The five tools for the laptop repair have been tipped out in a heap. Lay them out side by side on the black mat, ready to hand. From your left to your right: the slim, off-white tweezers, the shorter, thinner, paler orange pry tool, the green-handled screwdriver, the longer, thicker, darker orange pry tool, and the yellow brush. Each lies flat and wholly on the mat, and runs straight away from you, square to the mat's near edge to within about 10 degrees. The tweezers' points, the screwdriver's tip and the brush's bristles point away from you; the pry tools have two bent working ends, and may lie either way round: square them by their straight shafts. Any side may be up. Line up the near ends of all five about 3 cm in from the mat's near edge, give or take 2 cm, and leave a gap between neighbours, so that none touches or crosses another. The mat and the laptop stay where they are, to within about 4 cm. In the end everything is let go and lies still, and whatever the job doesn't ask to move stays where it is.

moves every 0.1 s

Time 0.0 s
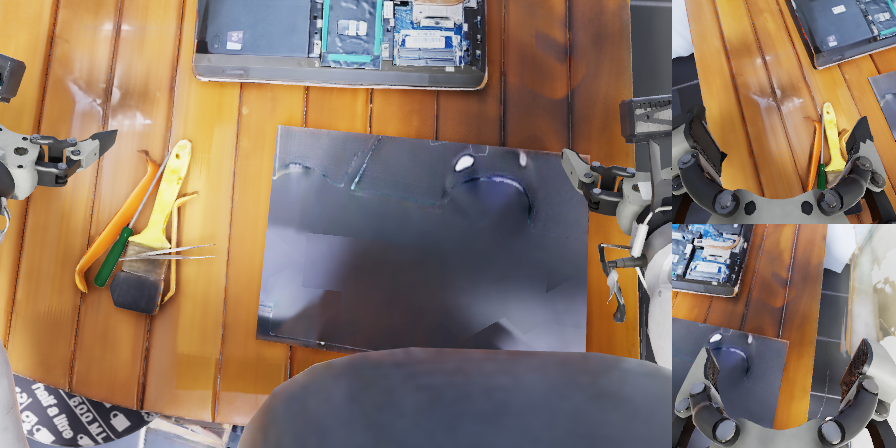C576 R573701323493556583599497510121e578699200 L430699331528558577594501466120e434695215

L502504495497503501460
L505508490495507502460
L508514482489516506460
L510520474483523510460e442483505
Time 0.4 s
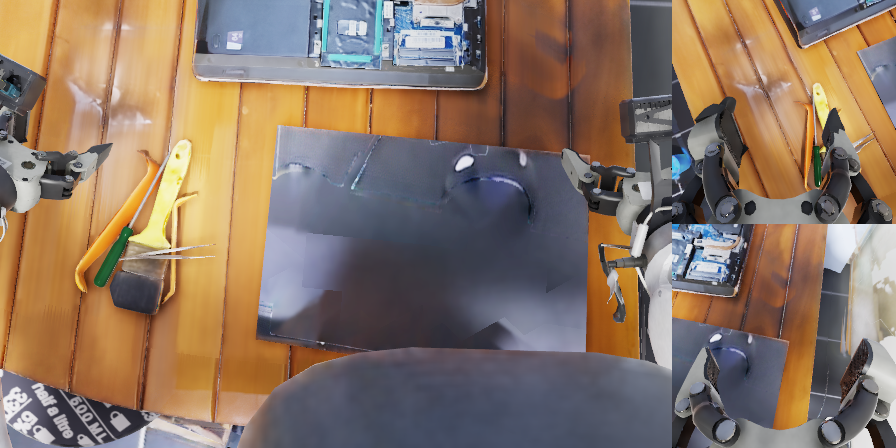C576 R573701323493556583599497510121e578699200 L432702327535565567589500454077e429694215

L509519474481526514460e431474511
L508523472480528517463
L508520475483529519479
L506519475485529521491e437442529
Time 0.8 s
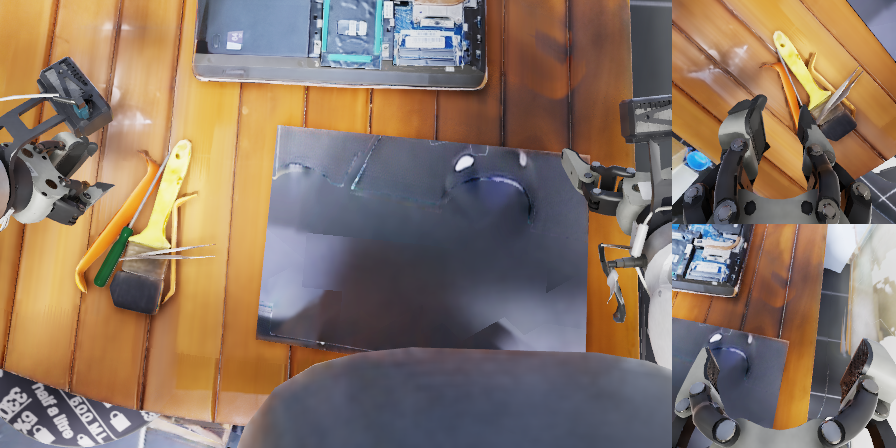C576 R573701323493556583599497510121e578699200 L438711314537588529560500420027e400678224

L506520474487529523500e451441534
L505521473488528524500
L508520473491527523500
L508520474493527522500e492461537
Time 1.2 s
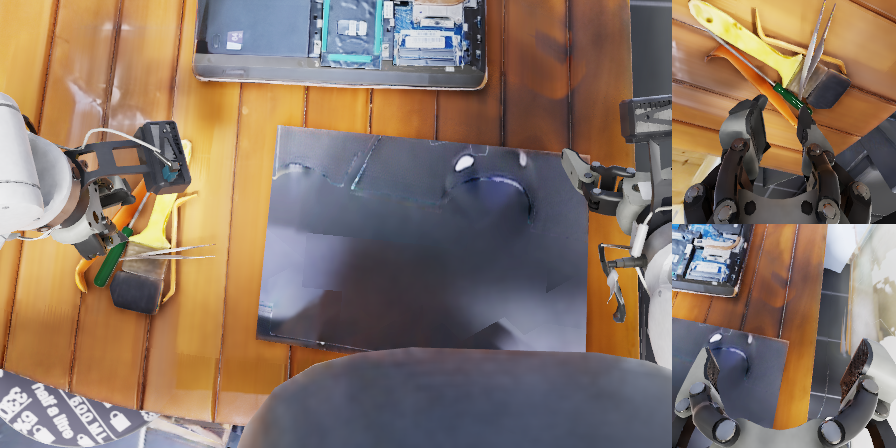C576 R573701323493556583599497510121e578699200 L441720303513599503525500403026e388660237

L506515479496520516500e496472527
L503509486499512511500
L502503494500505505500
L503501498
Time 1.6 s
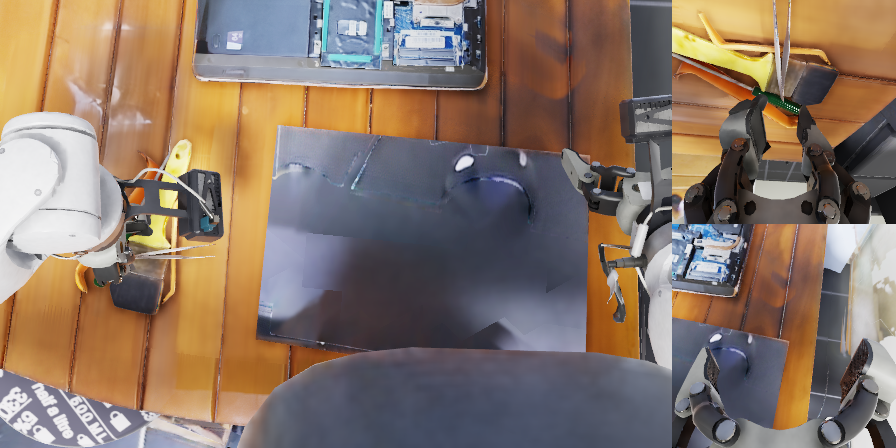C576 R573701323493556583599497510121e578699200 L442723298500600500510500401026e387653243

hold
hold
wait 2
Le496486505
Le493473510
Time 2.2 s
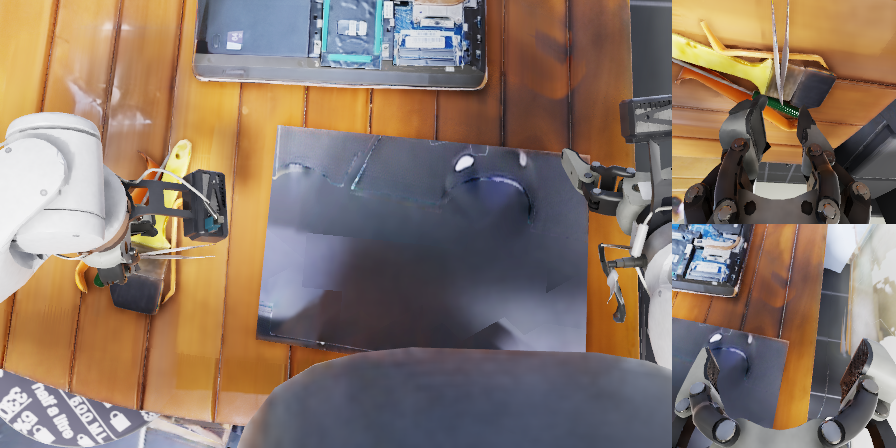C576 R573701323493556583599497510121e578699200 L444723298501600500510500401026e387651245

L496499501e493465512
L497499501e495463513
L497498502e497460514
L497497504e498457514
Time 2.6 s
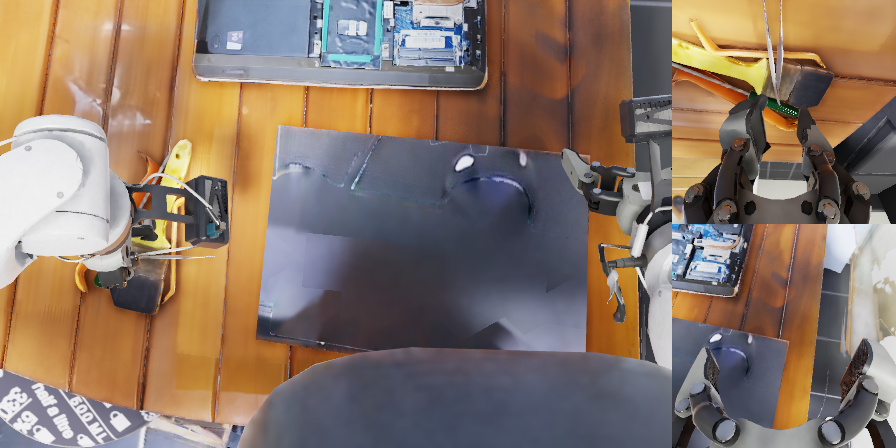C576 R573701323493556583599497510121e578699200 L443724297499600499508499400026e386640250

L497496505502498499500e501454515
L497497504e504447517
L496498502e508440520
L495499502e512432523
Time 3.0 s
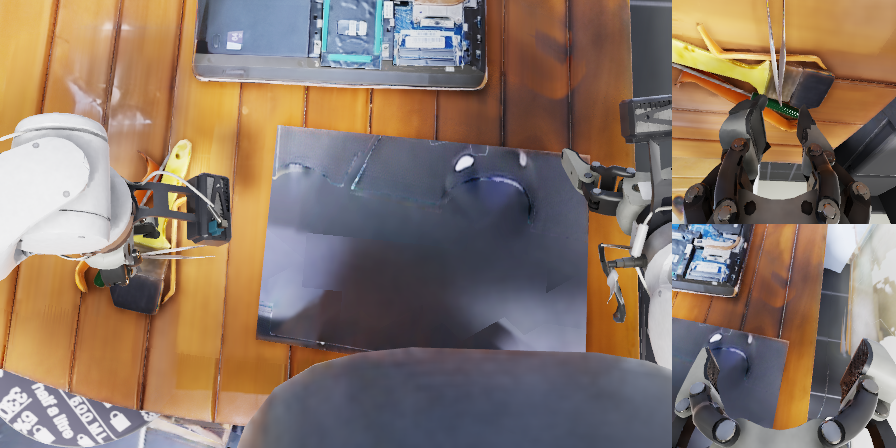C576 R573701323493556583599497510121e578699200 L445723298500600499508499400026e387634252

L494498503e517425526
L491498503501497500500e515430522
L488497504501496501500e514435519
L484497505502496501500e512440515
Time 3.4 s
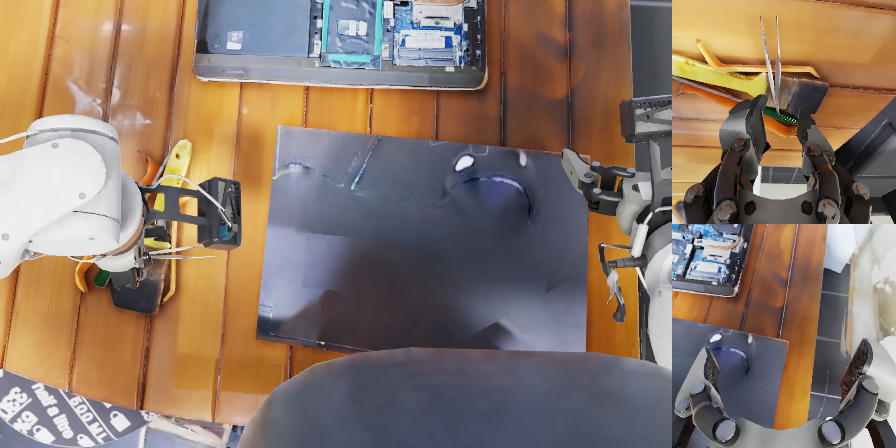C576 R573701323493556583599497510121e578699200 L447724297501600498506498400026e388629256

L482497506502495501500e510445511
L481496506502495501500e508451508
L480496507502495501500e506457505
L480496507502495501500
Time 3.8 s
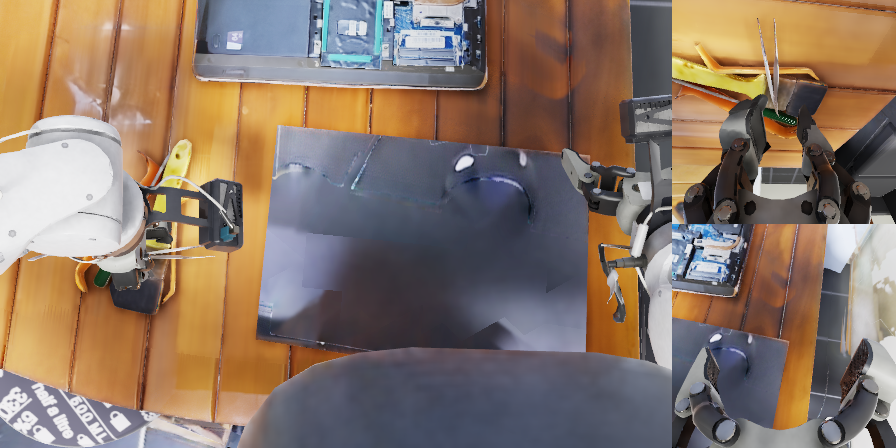C576 R573701323493556583599497510121e578699200 L447724297501600498506498400026e390623258

L481496507503495501500
L485497506502495501500e503473501
L488497504502496500500e504474503
L487496505502496500500
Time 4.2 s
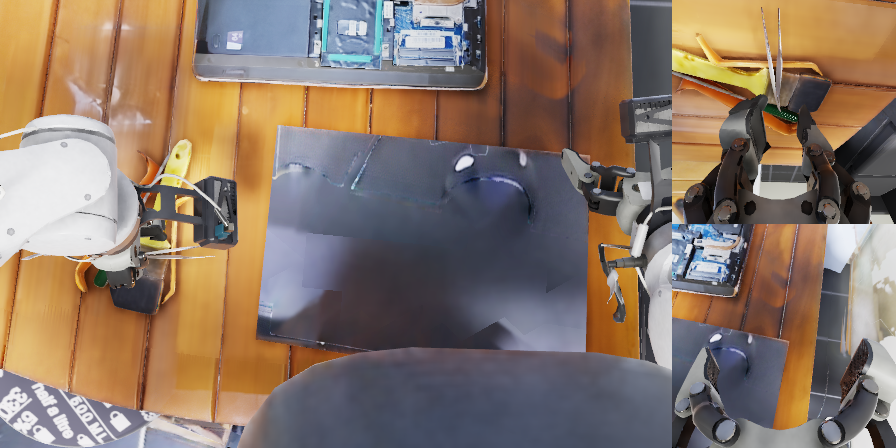C576 R573701323493556583599497510121e578699200 L446724297500600499506499400026e391620259

L487497505502496500500
L489497504501496500500
L488497504502496500500
L487497505502496500500
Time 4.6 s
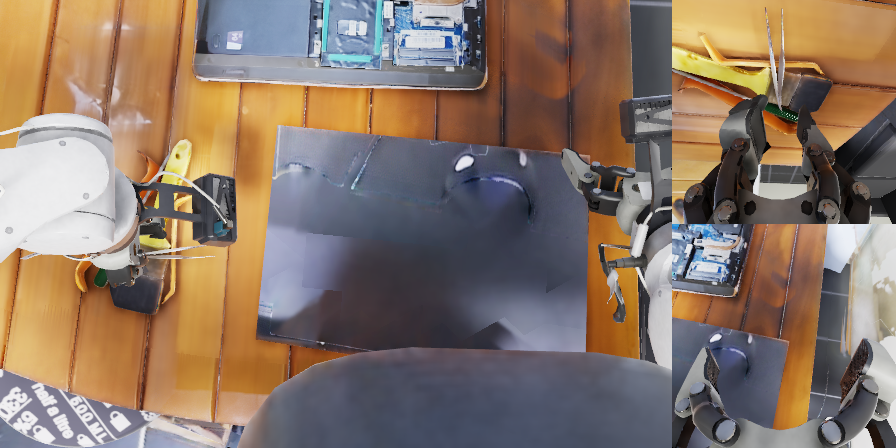C576 R573701323493556583599497510121e578699200 L446723298501600500508500400026e391618259

L487499503501497501500
L489500501
L492501500
L495501500
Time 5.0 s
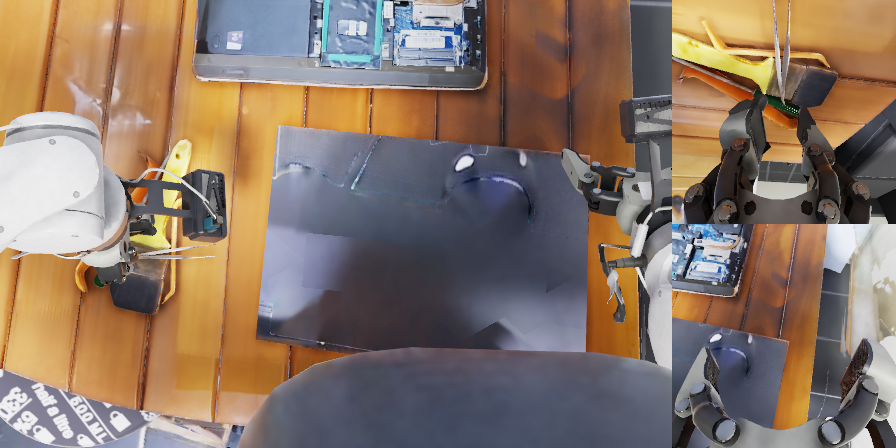C576 R573701323493556583599497510121e578699200 L443723299500600500509500400026e391616258

L497500500
hold
hold
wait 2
L499506500
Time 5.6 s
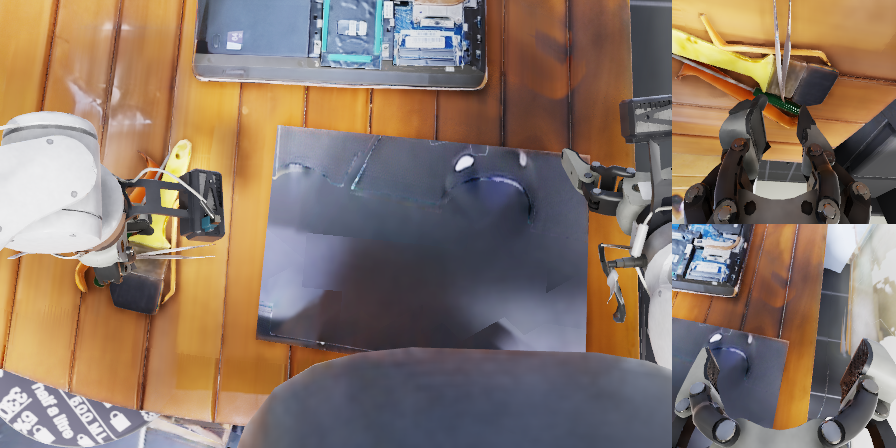C576 R573701323493556583599497510121e578699200 L443723299500600500510500400026e391616259

L498512499500501500500
L498521498
L499525498
L499521498
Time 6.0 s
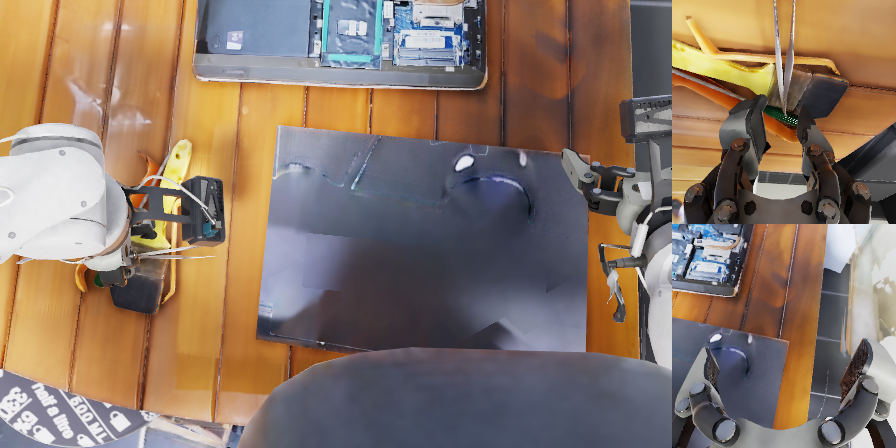C576 R573701323493556583599497510121e578699200 L442730299501600501509501400026e392619260

L499514498
L500509499
L500506499
L501504499500502500474
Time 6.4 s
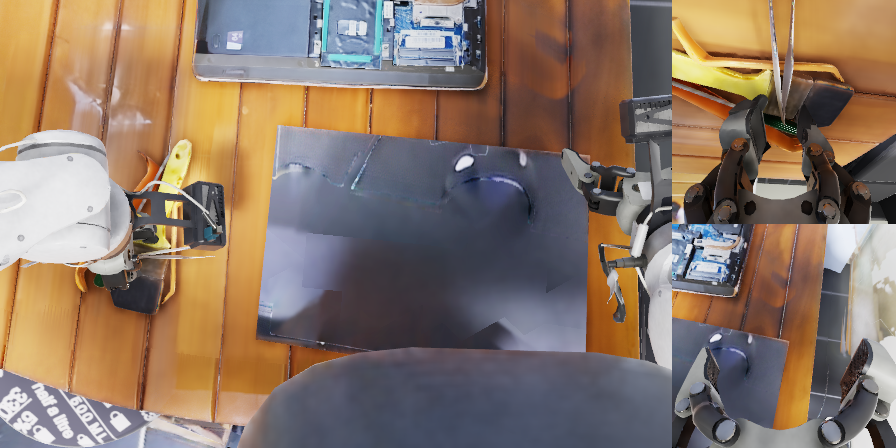C576 R573701323493556583599497510121e578699200 L442733299500600501509500400020e393620261

L501502499500502500474
L500501498499501501486
L500501498
hold
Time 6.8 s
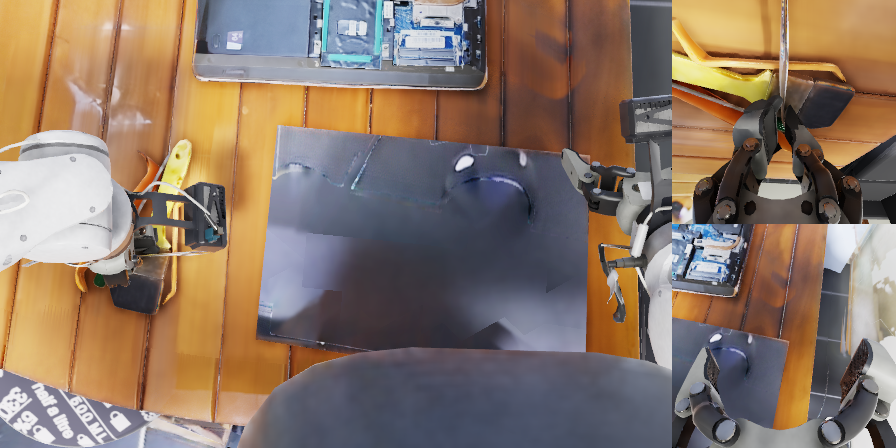C576 R573701323493556583599497510121e578699200 L442734299500600500508500400002e393620262

hold
L500494499
L500488499
L501475501
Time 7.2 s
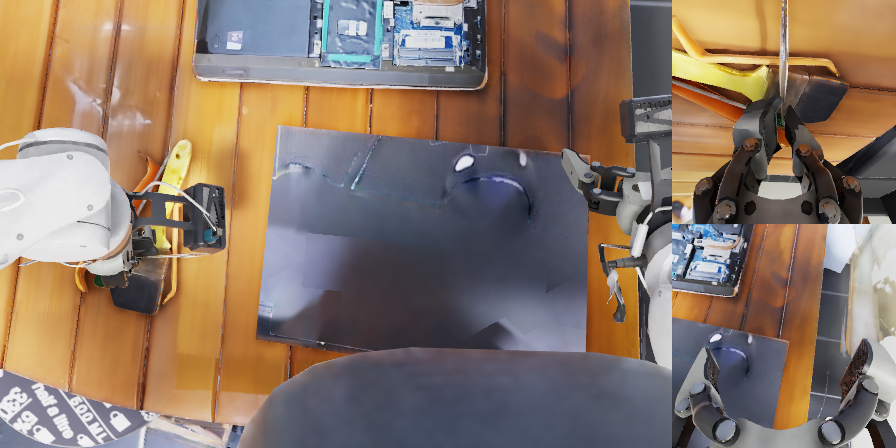C576 R573701323493556583599497510121e578699200 L442731298499600499508499400002e392619261

L501466502
L502469504
L501477503
L500488502
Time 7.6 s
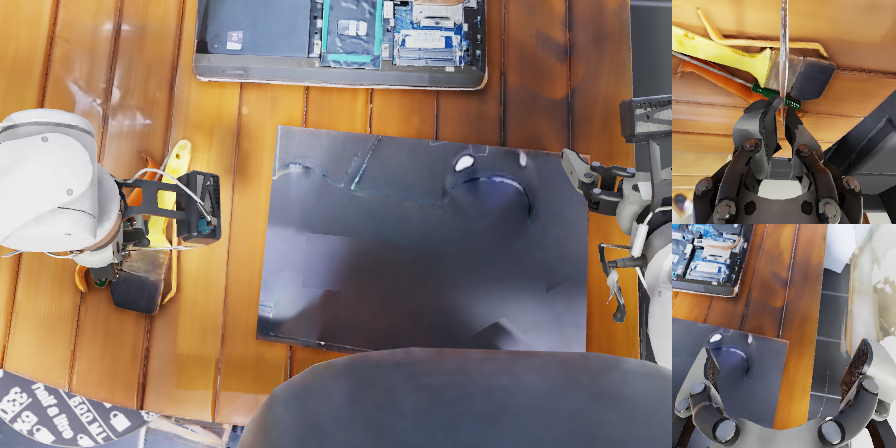C576 R573701323493556583599497510121e578699200 L442721298499600499508499400002e390615258

L501495502
L501498501
hold
hold
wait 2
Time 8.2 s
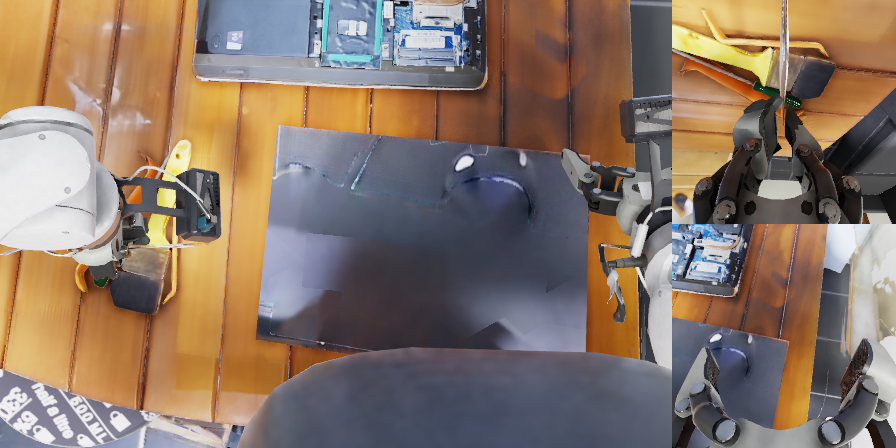C576 R573701323493556583599497510121e578699200 L442720298500600500508500400002e390615258

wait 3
L505499498500497500499
L511498497500493500499
L524498492500485500499
L534498489500478501499
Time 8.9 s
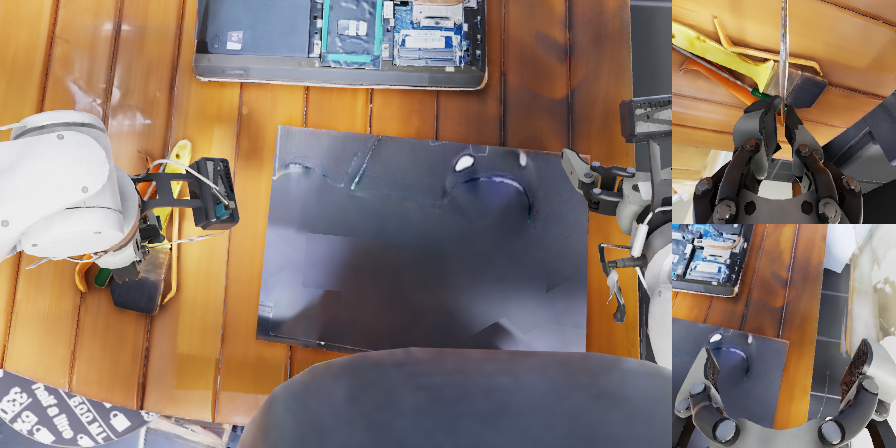C576 R573701323493556583599497510121e578699200 L448719297499600501527501404002e392615260

L540500485499473501499
L541501486498469501499
L540501485498468501499
L539501486498468501499
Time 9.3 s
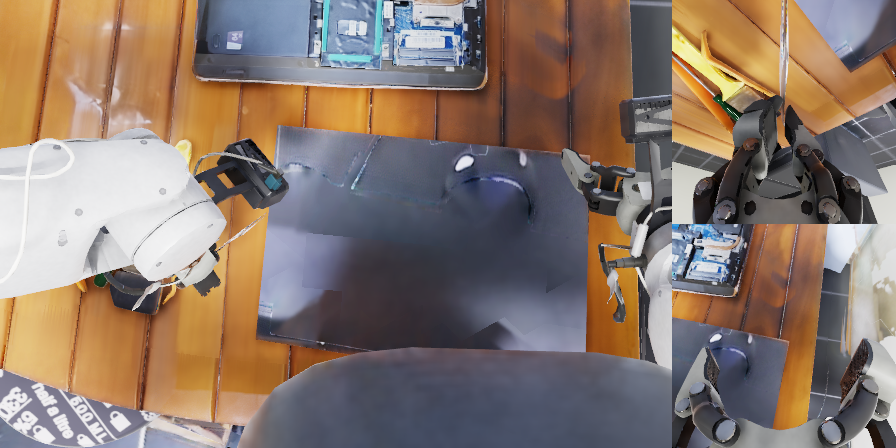C576 R573701323493556583599497510121e578699200 L464719292497600499568501427002e401618268

L539503486498469500499
L539505488498468500499
L539514488498468500499
L539522488498468500499
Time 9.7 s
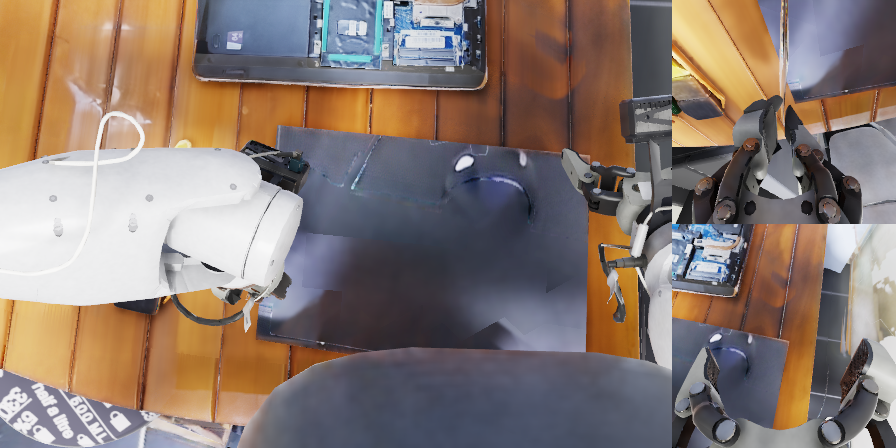C576 R573701323493556583599497510121e578699200 L480722287499600495594499467002e409626275

L526531489498475500499
L511537497499480502499
L500530500500490502499
L499521498e513500505
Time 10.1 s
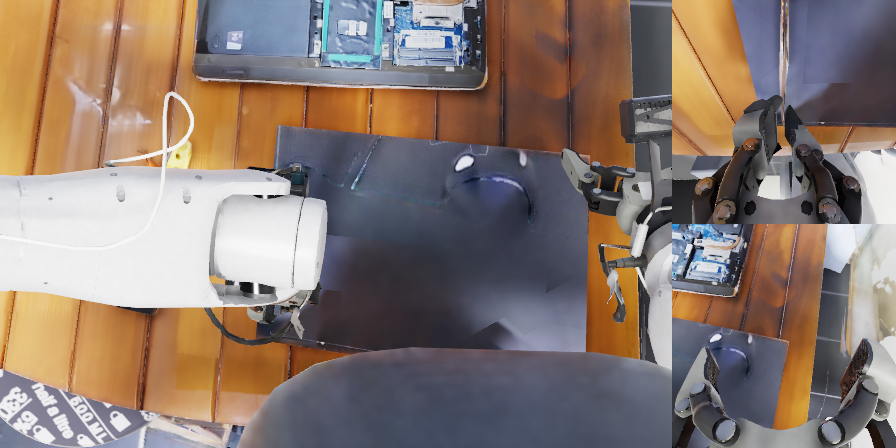C576 R573701323493556583599497510121e578699200 L485733285500600494599499489002e418628279

L500512499e513491506
L498507503
L499504503501500501520
L500502501500500500520
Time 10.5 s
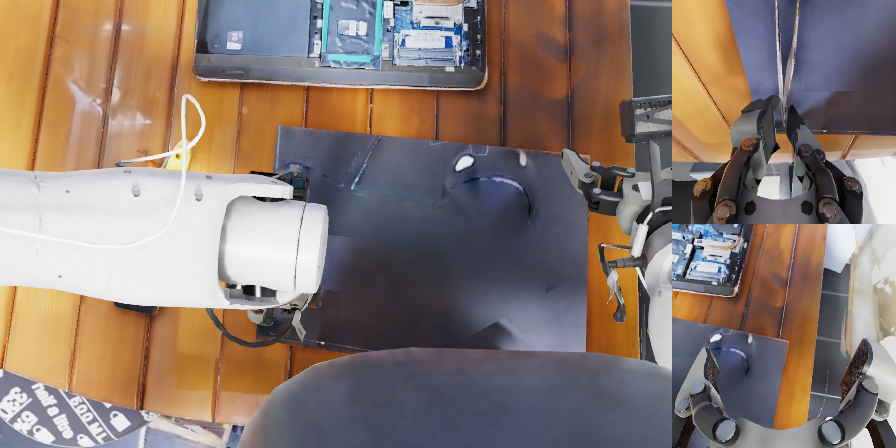C576 R573701323493556583599497510121e578699200 L485736286499600494599500489005e421626280

L500502500500500500515
hold
hold
hold
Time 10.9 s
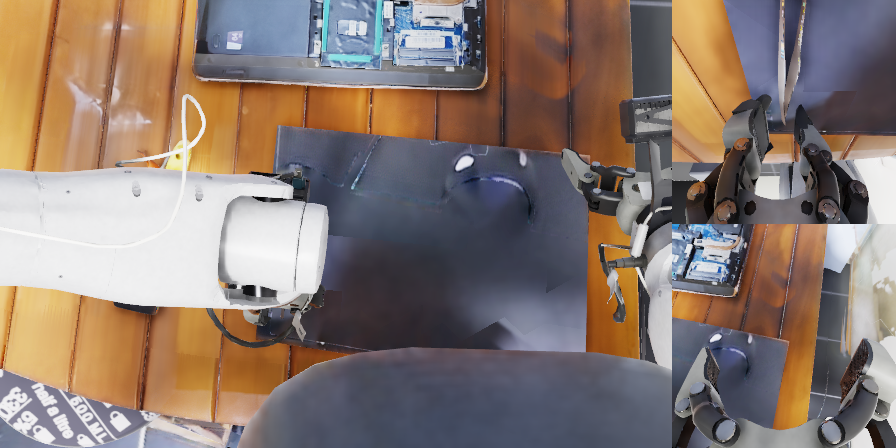C576 R573701323493556583599497510121e578699200 L485736285500600494599500489020e421626280

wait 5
L500491500
L500483500
L499476502500514500500
L496474503500528500500e521447503
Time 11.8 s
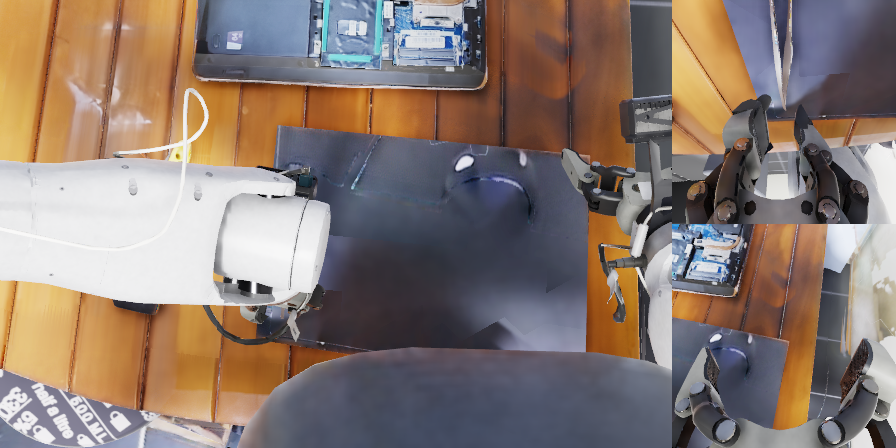C576 R573701323493556583599497510121e578699200 L485730285500600493597499475020e422619280

L491477508502535500500e523445500
L485481512503536501500
L483487511502536501500
L484490510501536501500
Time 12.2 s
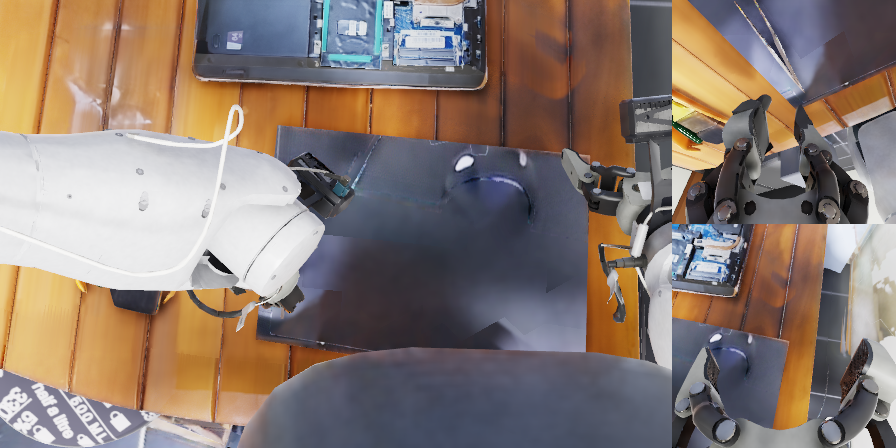C576 R573701323493556583599497510121e578699200 L480724289498600496571499429020e428603279

L483493510501536501500
L484494510501536500500
L484496509501536500500
L485497509501535500500
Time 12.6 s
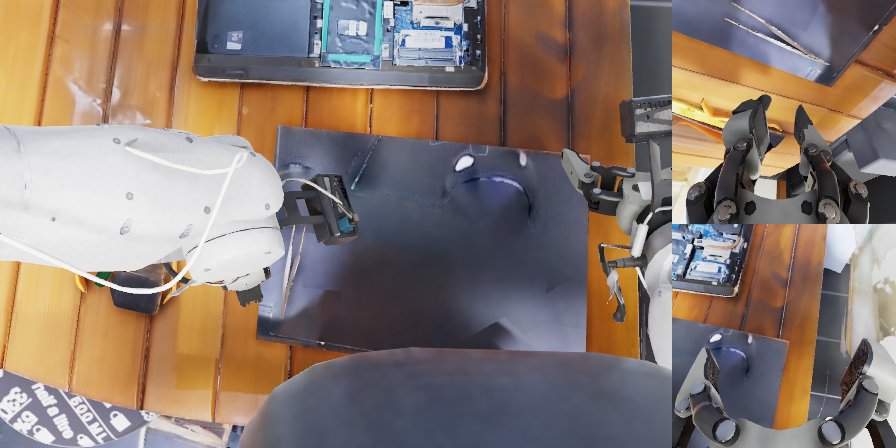C576 R573701323493556583599497510121e578699200 L474722293497600499524500403020e429597277

L486497509500535500500
L486498509500536500500
L486498510501536500500e491498497
L486499510501535499500e487500497
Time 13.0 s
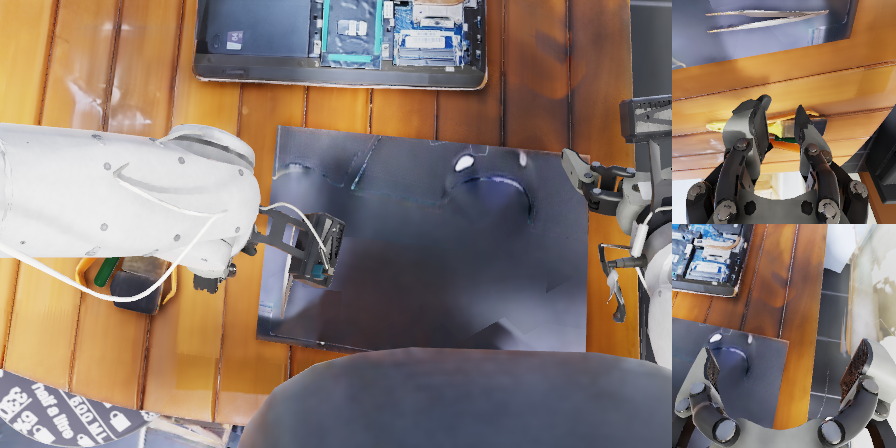C576 R573701323493556583599497510121e578699200 L469721296497600501470500405020e428595276

L487499509500534499500
L485499509499535500500
L485499511500535499500
L485499512500534499500
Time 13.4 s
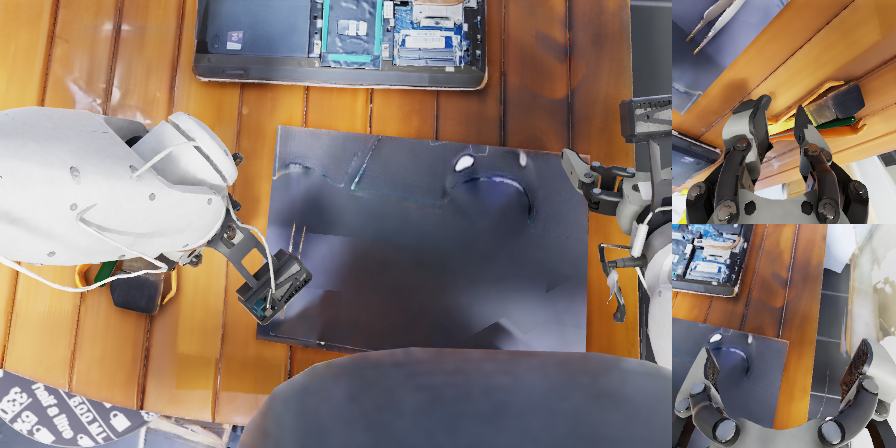C576 R573701323493556583599497510121e578699200 L464722300499600501426500433020e424595275

L484499511499535500500
L483499512500535500500
L481500513500534500500
L480501514500533500500
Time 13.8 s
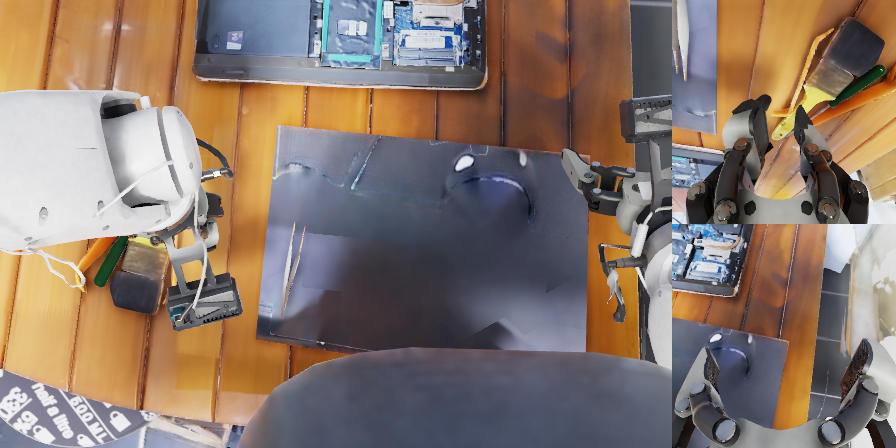C576 R573701323493556583599497510121e578699200 L458722304501600500402501480020e422594274

L484502511500524501500
L488502507500515501500
L495501504500507500500
L497500503
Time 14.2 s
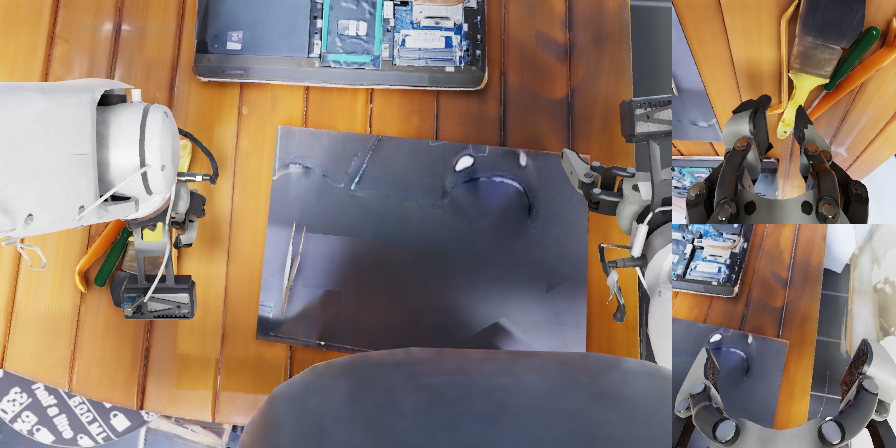C576 R573701323493556583599497510121e578699200 L454723306500600500400500499020e424594274

hold
hold
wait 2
L500506500500500500493
L500512500500501500493
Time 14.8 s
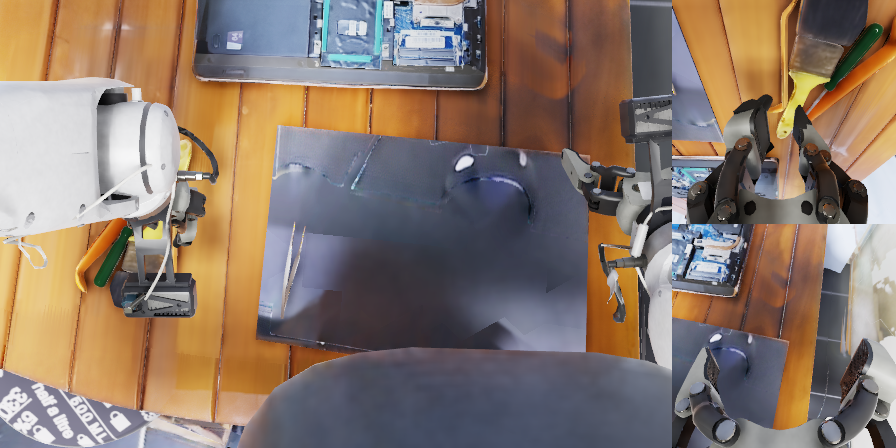C576 R573701323493556583599497510121e578699200 L454724307501600500400501499016e424595275

L499522500500501501495
L499528500
L500523498
L500515498
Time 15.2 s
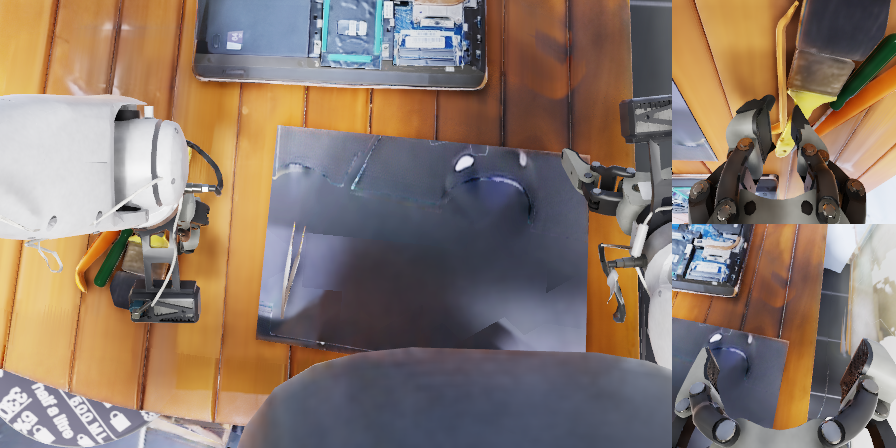C576 R573701323493556583599497510121e578699200 L453733307499600500400499500014e426601278

L501508500
L501506500
L501503501500500499486
L501502500500500499486
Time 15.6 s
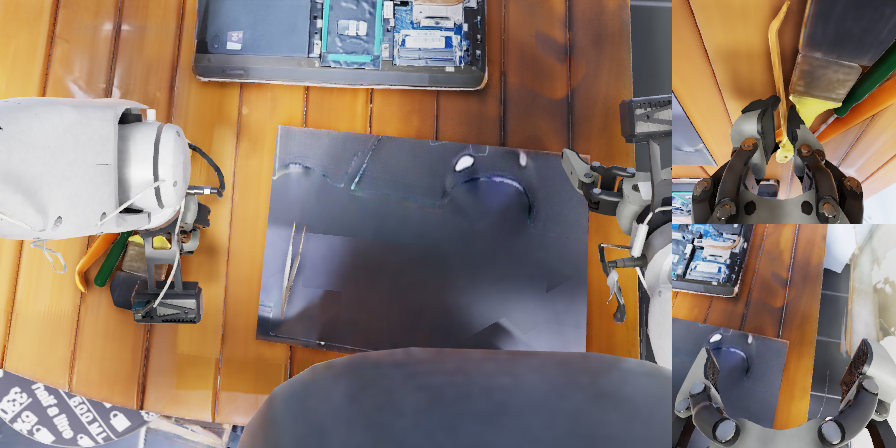C576 R573701323493556583599497510121e578699200 L454735307500600500400500500005e427602279

L500501500500500500495
hold
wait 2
L499494500
L499487500
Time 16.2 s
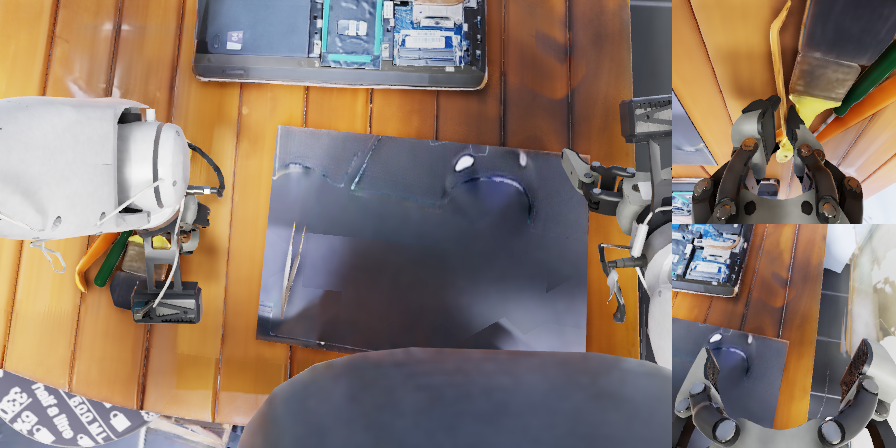C576 R573701323493556583599497510121e578699200 L454735307500600500400500500005e427602278

L500474500
L500466500
L500471501
L500479501
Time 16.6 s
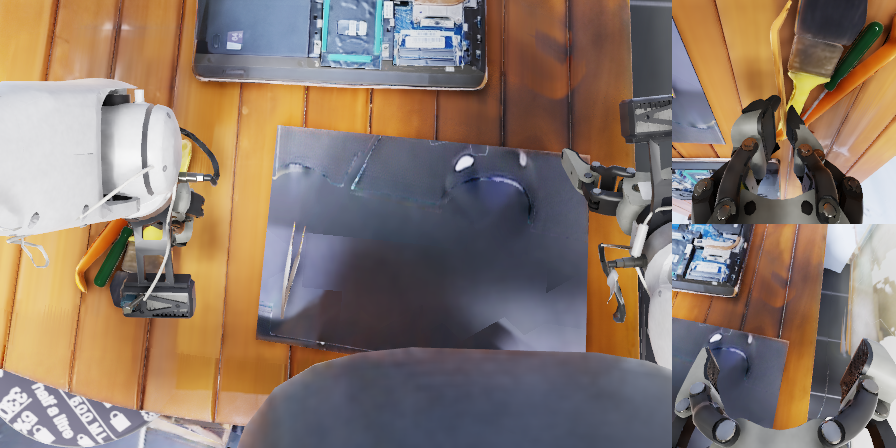C576 R573701323493556583599497510121e578699200 L454723307500600500400500501005e425594275

L500489500
L500495500
hold
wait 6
L508498499
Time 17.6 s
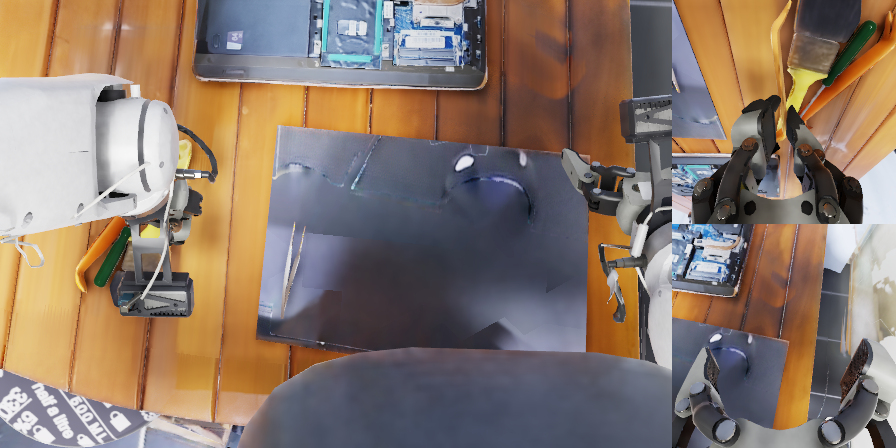C576 R573701323493556583599497510121e578699200 L454721307500600500400500500005e426592274

L515497498
L536497496500504500496
L551498493500506500496
L563500491500508499496
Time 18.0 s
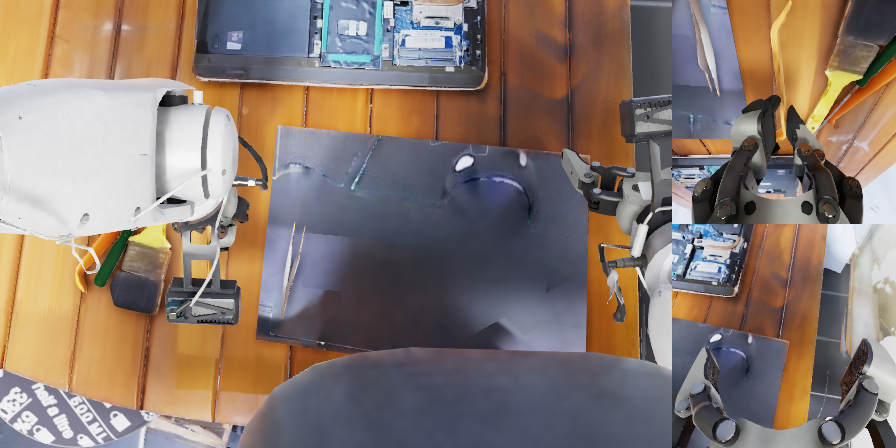C576 R573701323493556583599497510121e578699200 L468720304500600500400500504005e433592276

L564501492500509499496
L565504491500509500496
L564507491500508500496
L551521492500507499496
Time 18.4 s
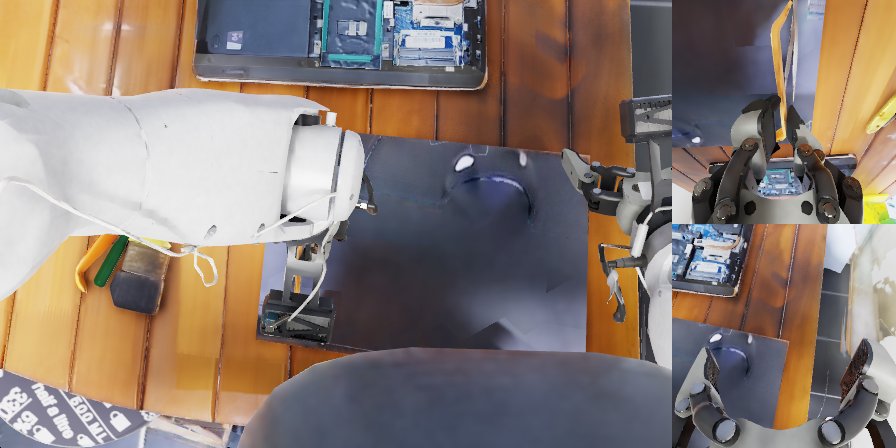C576 R573701323493556583599497510121e578699200 L493722301500600500401500515005e449597279

L536533494500505499496
L517531496
L507522497
L501513500
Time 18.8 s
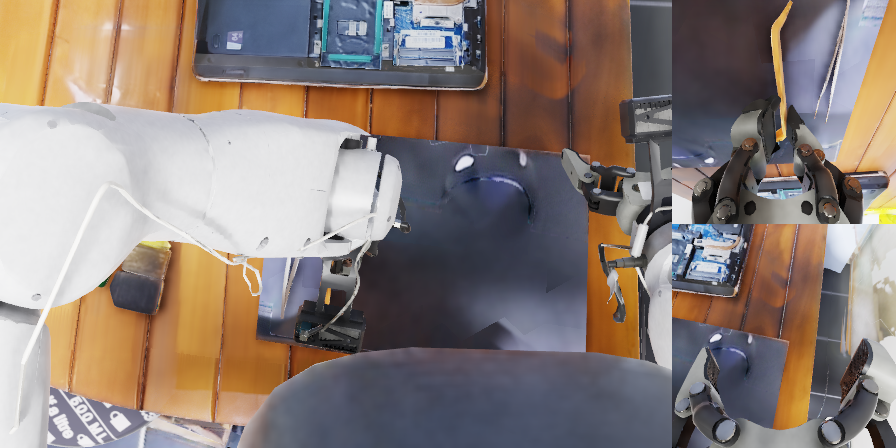C576 R573701323493556583599497510121e578699200 L499732300500600499402500518005e455605281

L502509500
L502505501501501500514
L502503500501501500514
L501501500500501500511
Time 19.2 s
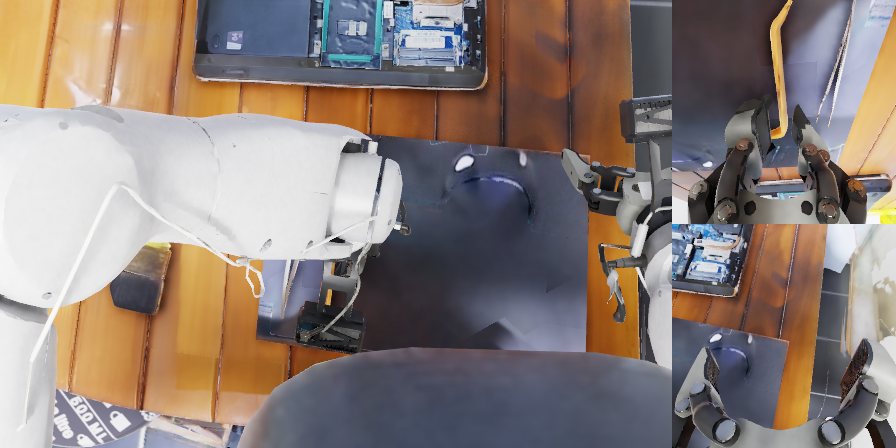C576 R573701323493556583599497510121e578699200 L499734300500600500402500518016e456606282

hold
hold
L502501500
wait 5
L500491500
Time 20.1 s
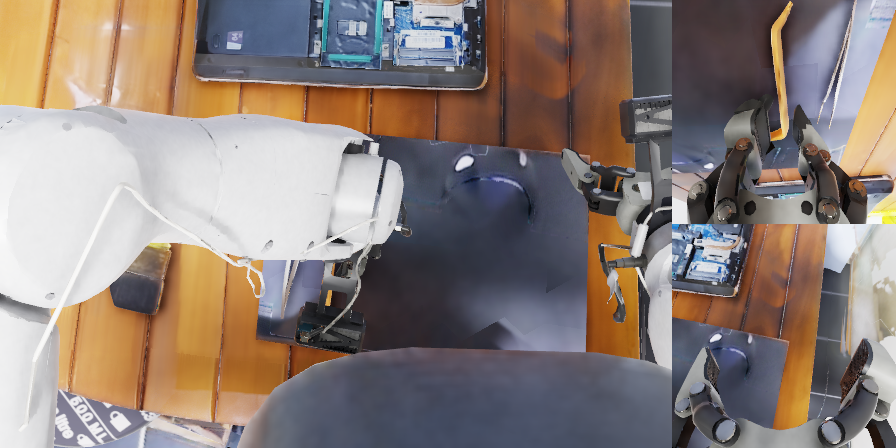C576 R573701323493556583599497510121e578699200 L499734300500600500402500519017e456605281

L500482500
L484470504
L467464507500501500500
L447475513501502500512
